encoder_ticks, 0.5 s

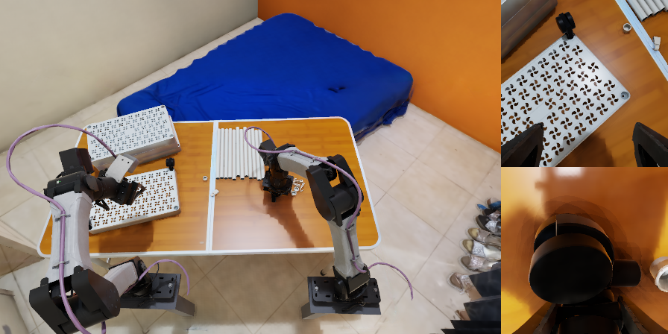R joints 30 123 84 -50 0 44, 339 -112 18, 0 0 -100, -24 -97 0, 37. L joints 23 63 57 -59 25 42, 253 339 219, 53 -24 -82, -42 -91 -1, 62. Camera -137 -37 947, 53 2 -85, 2 -100 -1
2393,3452,3001,1477,2048,2549,37,2308,2760,2702,1373,2334,2528,62

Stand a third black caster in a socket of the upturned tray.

2425,3424,3066,1369,2047,2484,0,2308,2760,2702,1373,2334,2528,62
